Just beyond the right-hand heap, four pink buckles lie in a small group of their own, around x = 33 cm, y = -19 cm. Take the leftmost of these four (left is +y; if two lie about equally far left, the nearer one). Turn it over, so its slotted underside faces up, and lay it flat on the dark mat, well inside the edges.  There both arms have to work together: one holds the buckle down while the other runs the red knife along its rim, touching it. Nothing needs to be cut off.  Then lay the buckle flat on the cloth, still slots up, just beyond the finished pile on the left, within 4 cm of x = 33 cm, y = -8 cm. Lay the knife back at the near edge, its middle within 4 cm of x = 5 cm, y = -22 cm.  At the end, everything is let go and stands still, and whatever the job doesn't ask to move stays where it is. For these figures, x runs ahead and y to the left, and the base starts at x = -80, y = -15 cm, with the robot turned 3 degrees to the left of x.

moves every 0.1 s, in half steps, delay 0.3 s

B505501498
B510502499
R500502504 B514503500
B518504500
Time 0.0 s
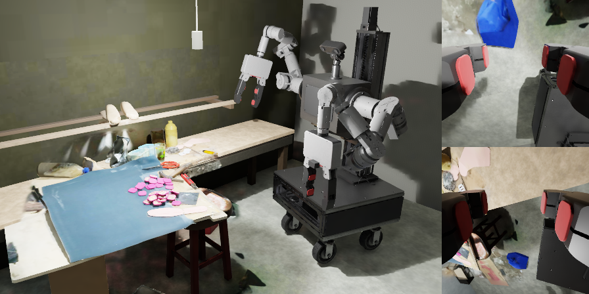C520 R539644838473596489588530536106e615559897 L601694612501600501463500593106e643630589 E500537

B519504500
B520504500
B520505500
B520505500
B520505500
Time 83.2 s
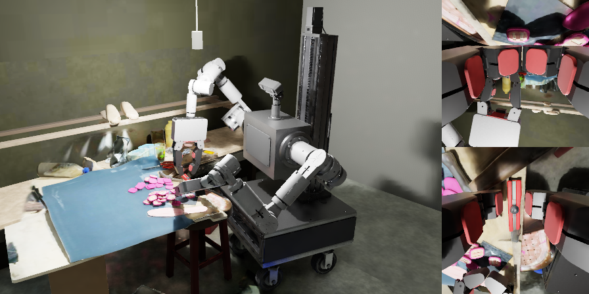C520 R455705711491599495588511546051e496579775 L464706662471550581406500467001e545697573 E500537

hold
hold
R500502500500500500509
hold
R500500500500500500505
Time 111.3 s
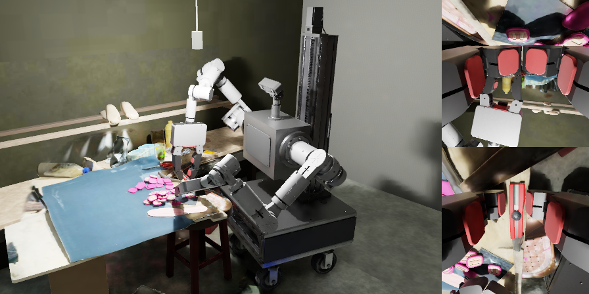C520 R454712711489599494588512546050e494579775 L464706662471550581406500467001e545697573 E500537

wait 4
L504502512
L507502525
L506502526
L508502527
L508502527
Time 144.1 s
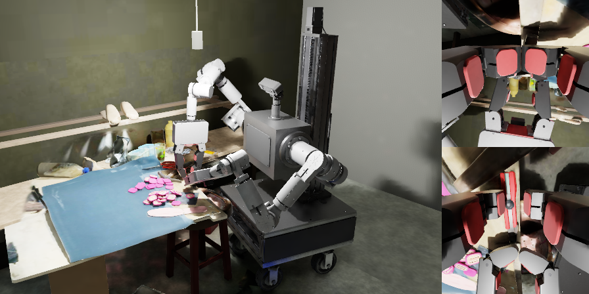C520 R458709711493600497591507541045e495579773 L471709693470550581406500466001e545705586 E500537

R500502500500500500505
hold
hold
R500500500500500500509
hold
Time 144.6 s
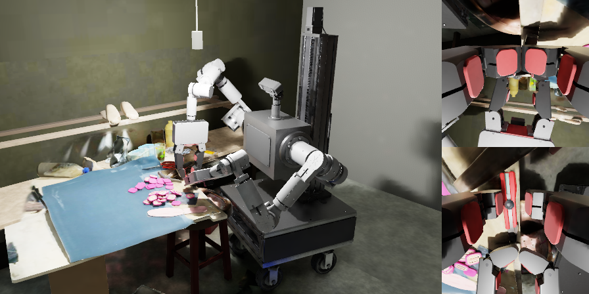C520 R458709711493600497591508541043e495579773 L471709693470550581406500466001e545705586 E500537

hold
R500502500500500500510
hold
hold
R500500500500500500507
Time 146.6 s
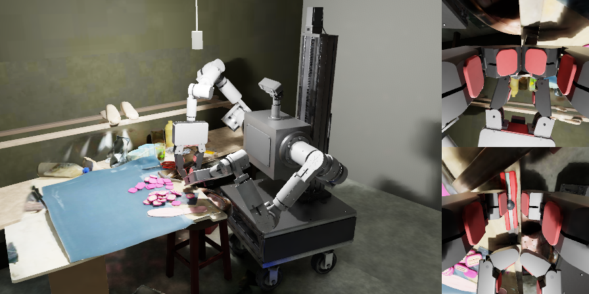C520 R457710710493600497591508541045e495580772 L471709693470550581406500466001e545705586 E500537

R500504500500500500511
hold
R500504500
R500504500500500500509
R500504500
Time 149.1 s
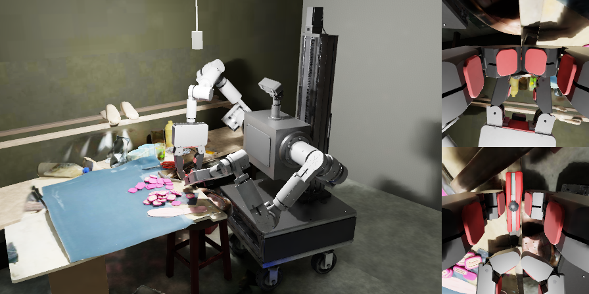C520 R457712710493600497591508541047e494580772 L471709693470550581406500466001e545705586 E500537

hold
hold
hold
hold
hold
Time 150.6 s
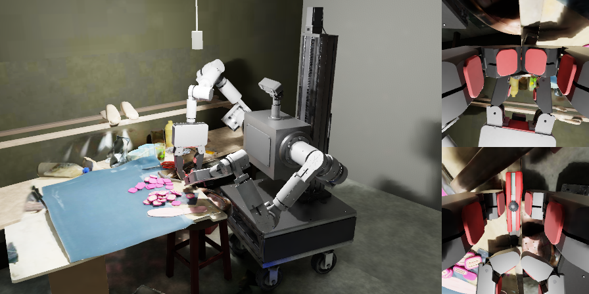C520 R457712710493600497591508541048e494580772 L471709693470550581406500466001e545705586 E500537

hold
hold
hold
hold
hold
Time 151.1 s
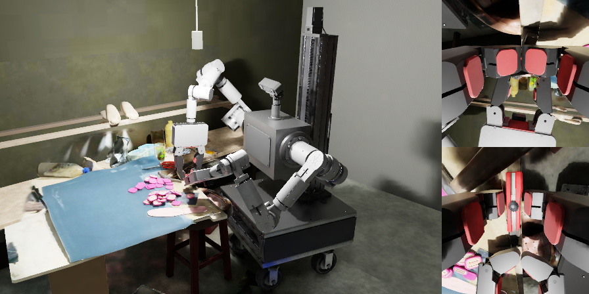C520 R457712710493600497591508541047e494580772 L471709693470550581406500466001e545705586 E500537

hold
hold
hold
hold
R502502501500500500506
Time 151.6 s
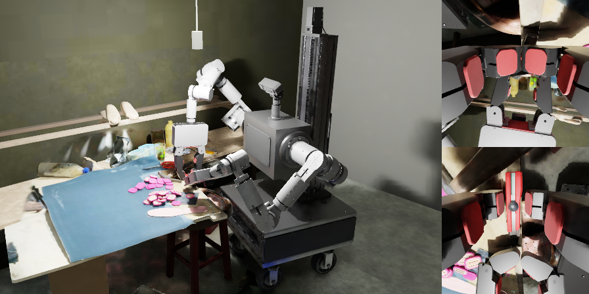C520 R457712710493600497591508541049e494580772 L471709693470550581406500466001e545705586 E500537

R499502502
R500500500
hold
hold
hold
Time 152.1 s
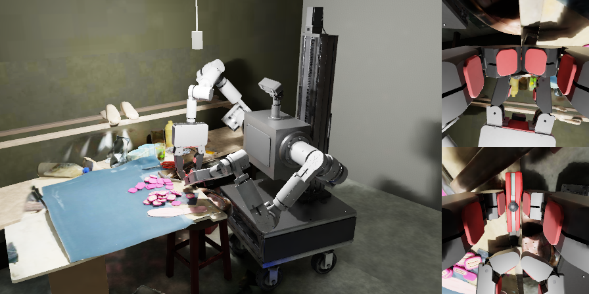C520 R457712710493600497591508541046e494580772 L471709693470550581406500466001e545705586 E500537

hold
hold
hold
hold
R500500500500500500507
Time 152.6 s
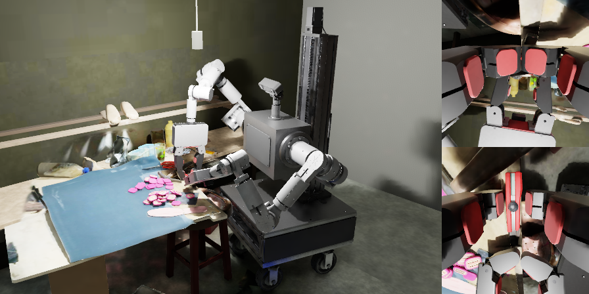C520 R457712710493600497591508540050e494580772 L471709693470550581406500466001e545705586 E500537

hold
hold
R498502499500500500506
hold
hold
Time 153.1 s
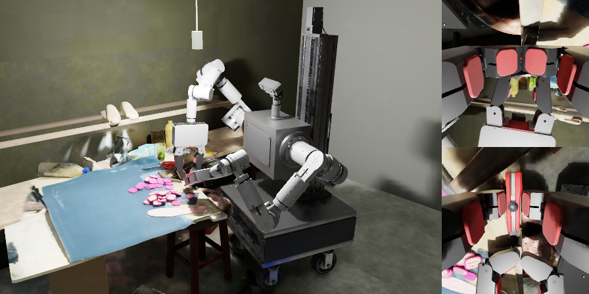C520 R457712710493600497591508541046e495580772 L471709693470550581406500466001e545705586 E500537

R500500500500500500508
hold
hold
R500500500500500500508
hold
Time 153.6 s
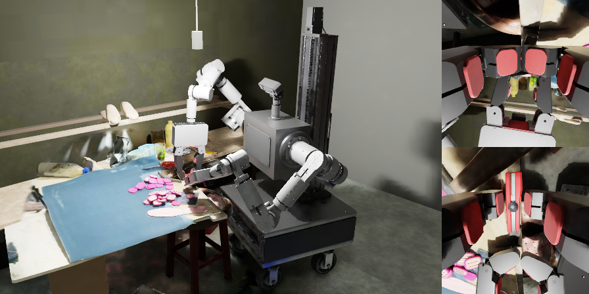C520 R457712710493600497591508541048e494580772 L471709693470550581406500466001e545705586 E500537

hold
R500502500500500500507
L501504503
L499504502
R500500500500500500508 L499504502
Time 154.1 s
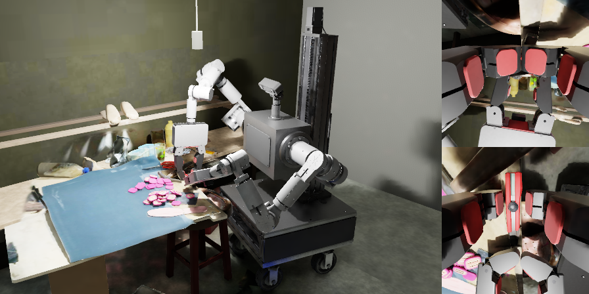C520 R457712710493600497591508541051e494580772 L471709693470550581406500466001e545705586 E500537

L500504500
L500506500
R500500500500500500508 L499506502
L499504502
L500504500
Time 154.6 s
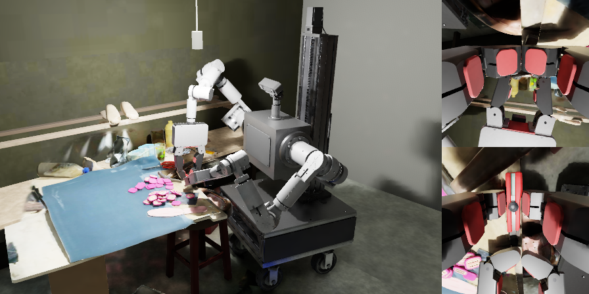C520 R457712710493600497591508541046e494580772 L472709694470550581406501465001e546705586 E500537

R500502500500500500509 L500506500
L500506500
L499506502
L499506502
L500506500502502501500
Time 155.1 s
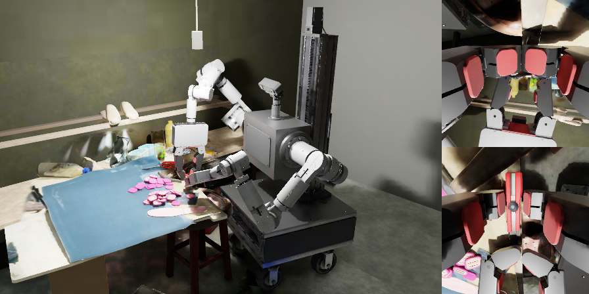C520 R457712710493600497591508541046e494580772 L472710694470550581406501466001e546706586 E500537

R500500500500500500505 L498504499
L500504500
L500504500
R500502500500500500508 L500506500
L500506500
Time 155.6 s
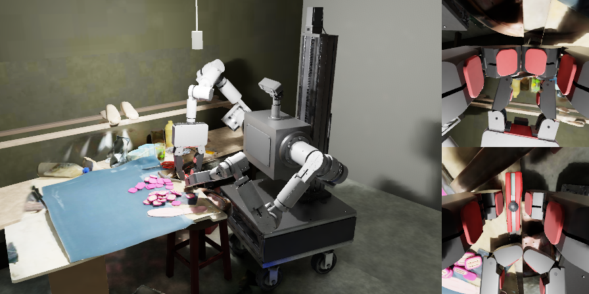C520 R457712710493600497591508541044e494580772 L472711695471549582406500467001e547707587 E500537

L500506500
R500500500500500500508 L500506500
L500506500
L500506500
R500502500500500500506 L498506499
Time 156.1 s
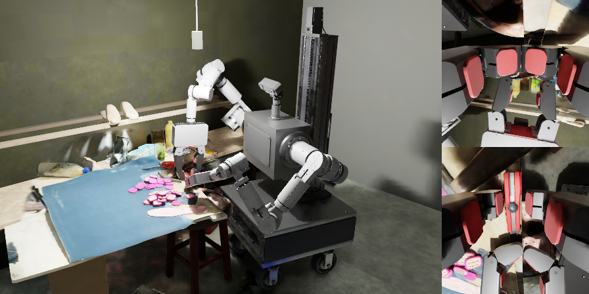C520 R457712710493600497591508541048e494580772 L472712695471549582406500467001e547707587 E500537

R500500500 L500500500
hold
R499500502500500500505
R500502500
hold
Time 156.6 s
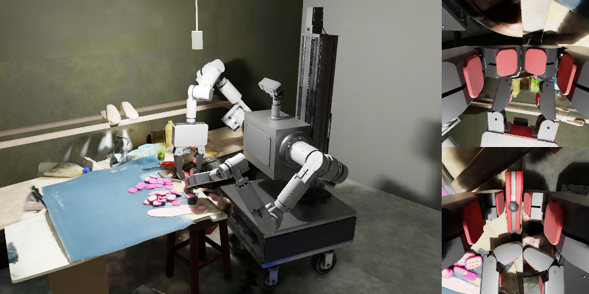C520 R457712710492600497591508541049e494580772 L471712696471548583406500467001e548708587 E500537

hold
hold
R500500500500500500507
hold
hold
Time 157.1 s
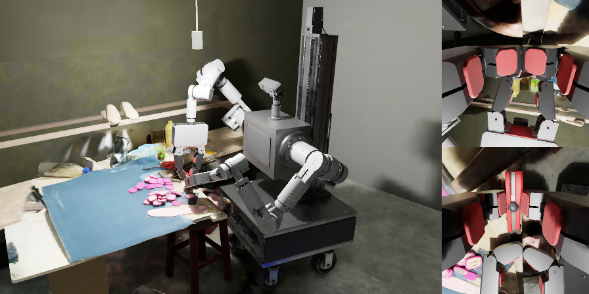C520 R457712710492600497591508541045e495580772 L471712695471548583406500467001e548708587 E500537

R500502500500500500509
R500500500
hold
R499502502500500500509
hold
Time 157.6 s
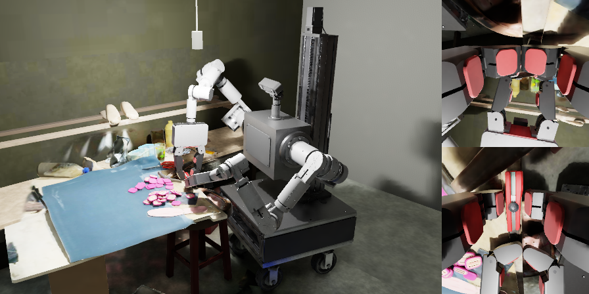C520 R457712710492600497591508541045e495580772 L471712695471548583406500467001e548708587 E500537

hold
hold
hold
hold
R500500500500500500505
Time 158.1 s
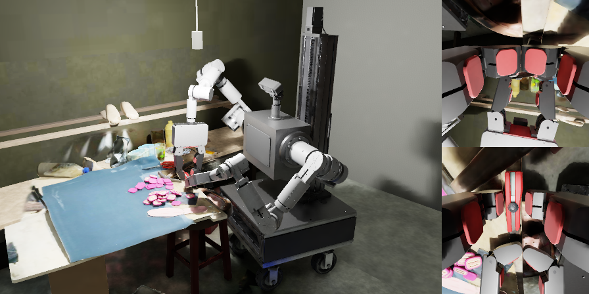C520 R457712710492600497591508541047e495580772 L471712695471548583406500467001e548708587 E500537

hold
hold
hold
hold
hold
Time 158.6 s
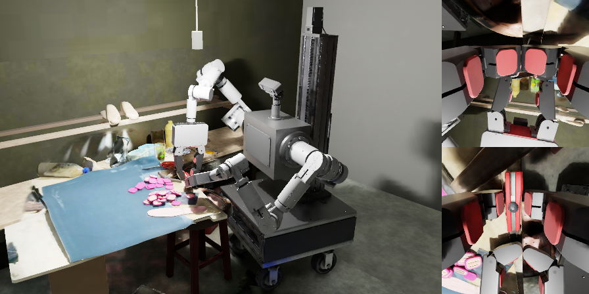C520 R457712710492600497591508541050e495580772 L471712695471548583406500467001e548708587 E500537

hold
hold
R500500500500500500506
hold
hold
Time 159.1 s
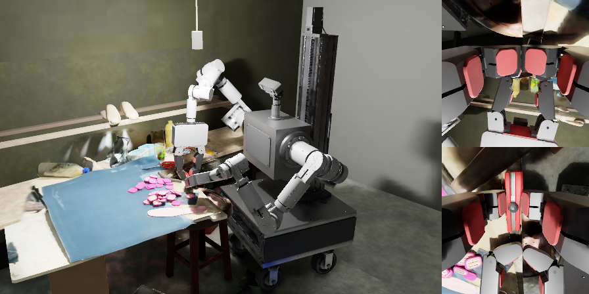C520 R457712710492600497591508541046e495580772 L471712695471548583406500467001e548708587 E500537

R500502500500500500509
hold
hold
R500500500500500500510
hold
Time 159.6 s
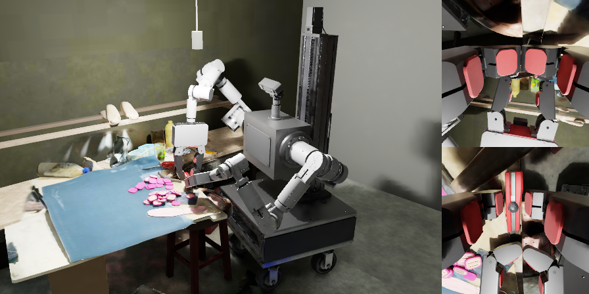C520 R457712710492600497591508541044e495580772 L471712695471548583406500467001e548708587 E500537

hold
R500500500500500500508
hold
hold
hold
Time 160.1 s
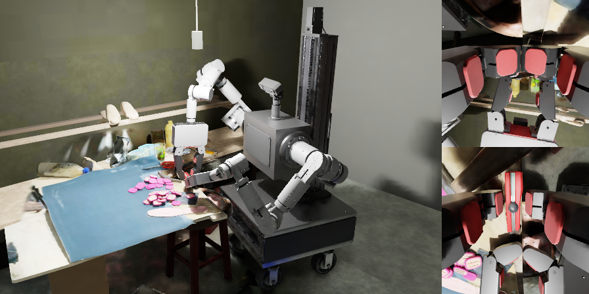C520 R457712710492600497591508541047e495580772 L471712695471548583406500467001e548708587 E500537

hold
R500502500500500500505
hold
hold
R500500500500500500507
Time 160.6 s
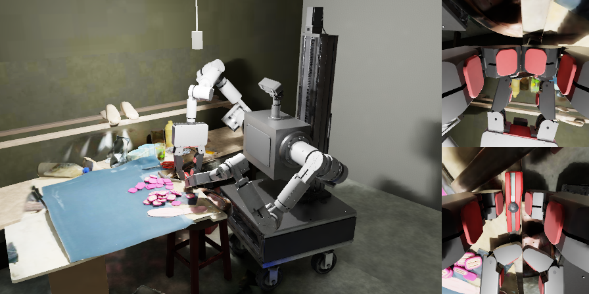C520 R457712710492600497591508541051e495580772 L471712695471548583406500467001e548708587 E500537

hold
hold
R500500500500500500509
hold
hold
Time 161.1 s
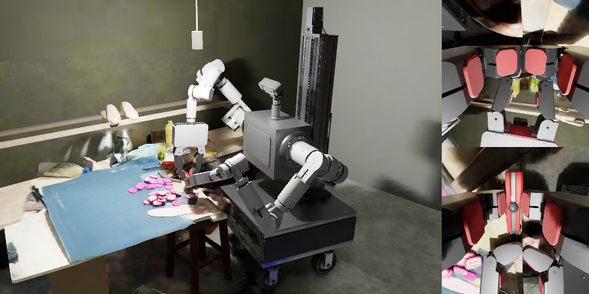C520 R457712710492600497591508541040e495580772 L471712695471548583406500467001e548708587 E500537

R500500500500500500511
hold
hold
R500502500500500500510
hold
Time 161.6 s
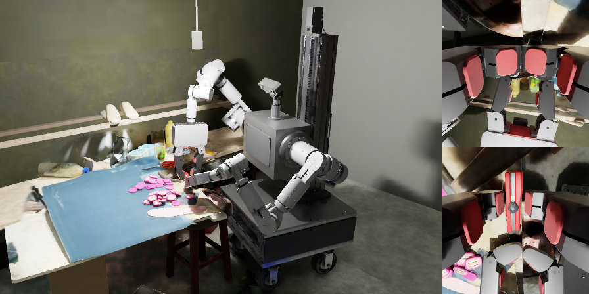C520 R457712710492600497591508541044e495580772 L471712695471548583406500467001e548708587 E500537

hold
R500500500500500500511
hold
hold
R500502500500500500507
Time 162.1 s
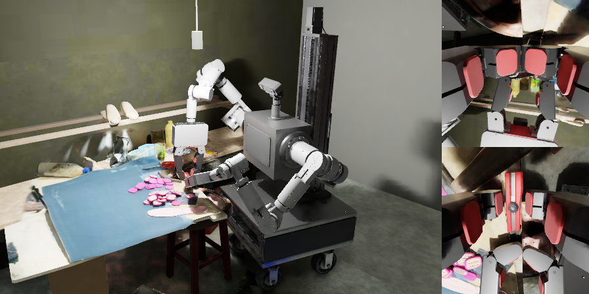C520 R457712711492600497591508541049e495580772 L471712695471548583406500467001e548708587 E500537

hold
R500502500500500500493
R500502500500500500494
R500502500500500500489
R500502500500500500489
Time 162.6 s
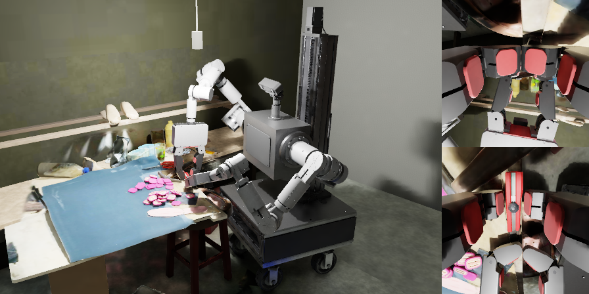C520 R457712710492600497591508541046e495580772 L471712695471548583406500467001e548708587 E500537

R500502500500500500495
hold
R500502500
R500502500500500500491
R500502500500500500493
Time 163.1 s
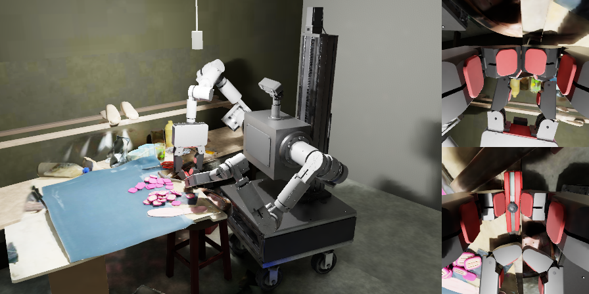C520 R457712710492600497591508541025e495580772 L471712695471548583406500467001e548708587 E500537

hold
R500502500500500500505
R500502500500500500511
R500502500500500500505
R500500500500500500506
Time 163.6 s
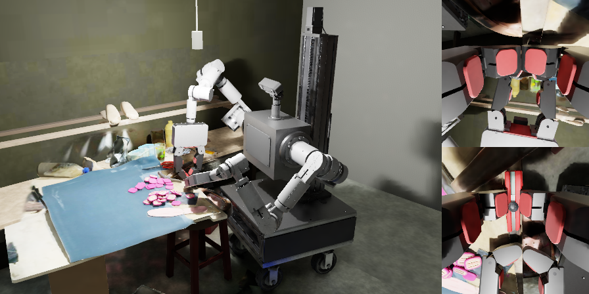C520 R457712710492600497591508541018e494580772 L471712695471548583406500467001e548708587 E500537

R500500500500500500506
R500502500500500500513
R500502500500500500508
hold
R500500500500500500508
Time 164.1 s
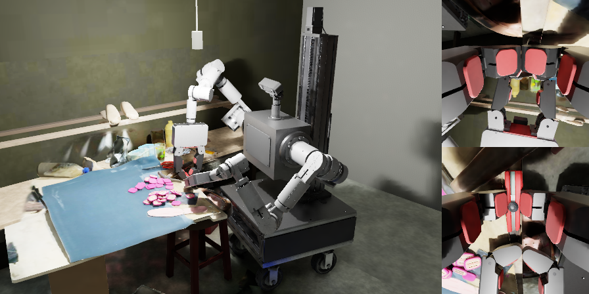C520 R457712710492600497591508541018e494580772 L471712695471548583406500467001e548708587 E500537

hold
R500500500500500500509
R500500500500500500505
R500500500500500500512
R500500500500500500508
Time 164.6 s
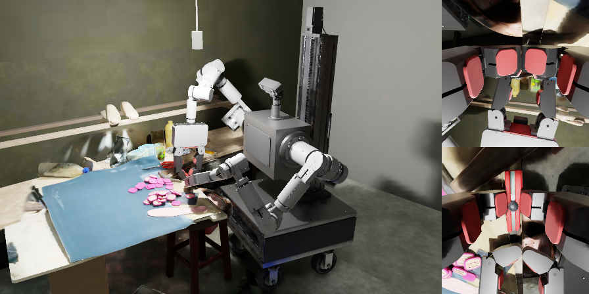C520 R457712710492600497591508541017e494580772 L471712695471548583406500467001e548708587 E500537

hold
R500502500500500500506
hold
R500500500500500500506
hold
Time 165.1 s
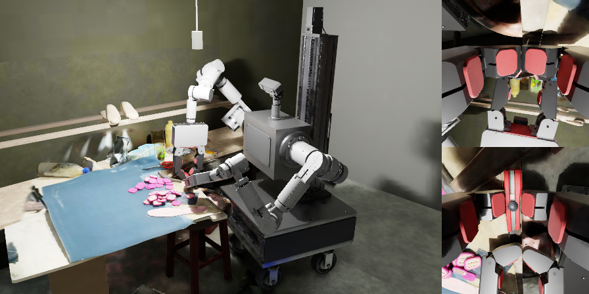C520 R457712710492600497591508541016e494580772 L471712695471548582406500467001e548708587 E500537

R500502500500500500507
hold
R500500500500500500507
hold
R500500500500500500508
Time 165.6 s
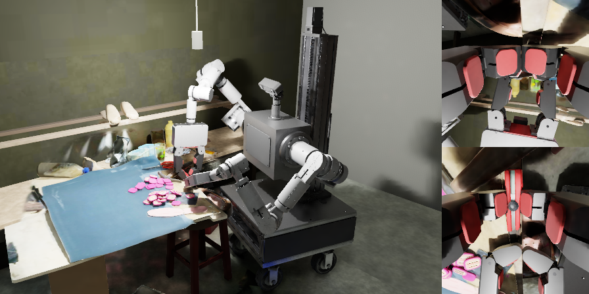C520 R457712710492600497591508541018e494580772 L471712695471548582406500467001e548708587 E500537

hold
R500502500500500500507
hold
R500500500500500500508
hold
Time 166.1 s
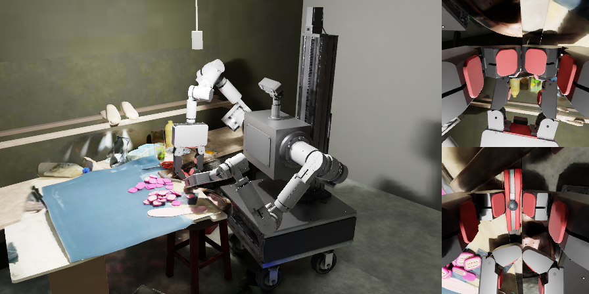C520 R457712710492600497591508541019e494580772 L471712695471548582406500467001e548708587 E500537

R500500500500500500509
hold
R500502500500500500509
R500502500
R500500500500500500512
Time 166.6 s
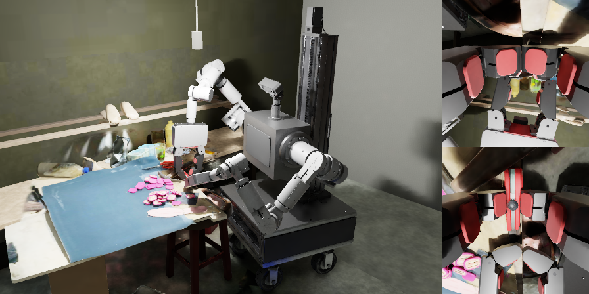C520 R457712710492600497591508541019e494580772 L471712695471548583406500467001e548708587 E500537

R500500500500500500510
hold
R500500500500500500510
R500500500500500500508
hold
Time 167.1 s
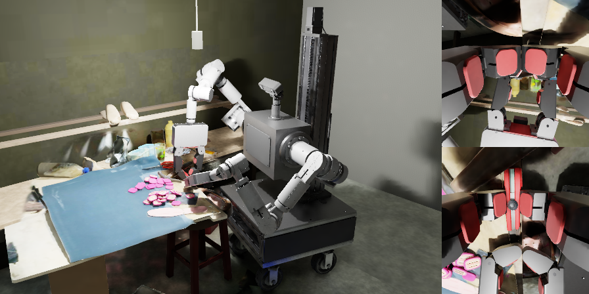C520 R457712710492600497591508541016e494580772 L471712695471548583406500467001e548708587 E500537

R500500500500500500508
hold
R500502500500500500508
hold
R500500500500500500509
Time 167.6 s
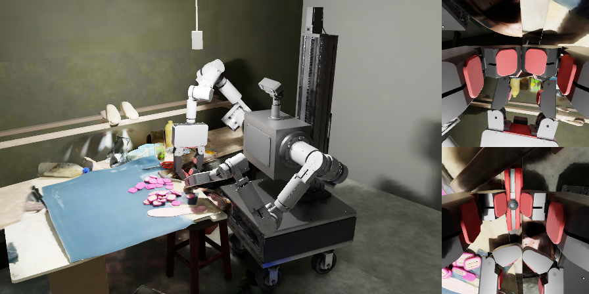C520 R457712710492600497591508541019e494580772 L471712695471548582406500467001e548708587 E500537

hold
hold
R500500500500500500505
R500500500500500500506
R500500500500500500507
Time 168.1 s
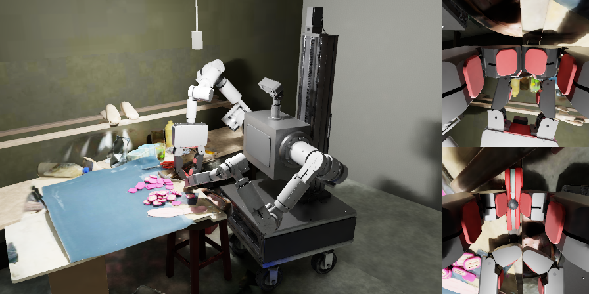C520 R457712710492600497591508541016e494580772 L471712695471548583406500467001e548708587 E500537

hold
R500502500500500500507
hold
R500500500500500500508
hold
